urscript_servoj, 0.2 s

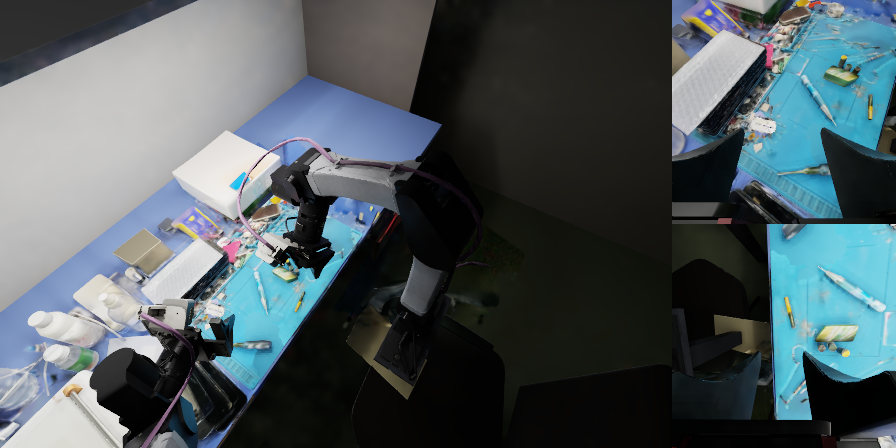R joints -4 95 71 -76 -38 -93, 258 -185 106, -9 62 -78, 99 -4 -15, 47. L joints -18 97 44 29 41 16, 369 9 98, 45 -83 -32, -88 -48 1, 87. Camera 56 9 703, 30 -46 -83, -84 -54 0
servoj([-0.0763, 1.6650, 1.2371, -1.3222, -0.6563, -1.6267]) # right
rq_move(118) # right
servoj([-0.3202, 1.6970, 0.7627, 0.4980, 0.7086, 0.2815]) # left
rq_move(0) # left

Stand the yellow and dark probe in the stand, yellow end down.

servoj([-0.0634, 1.7592, 1.1412, -1.2430, -0.7934, -1.9194]) # right
rq_move(136) # right
servoj([-0.3236, 1.6976, 0.7650, 0.5023, 0.7360, 0.3025]) # left
